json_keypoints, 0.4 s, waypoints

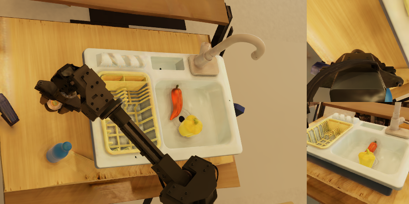R 363 293 65, 0 2 -100, -48 -88 -2, 32. Camera 130 503 829, 26 -48 -83, -12 -87 47
{"arm": {"points": [362.7, 291.2, 184.9, 375.6, 316.0, 65.3, 350.7, 270.4, 64.5]}}

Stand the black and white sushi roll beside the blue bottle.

{"arm": {"points": [363.4, 294.0, 141.2, 366.7, 304.1, 21.3, 357.2, 286.5, 21.2]}}
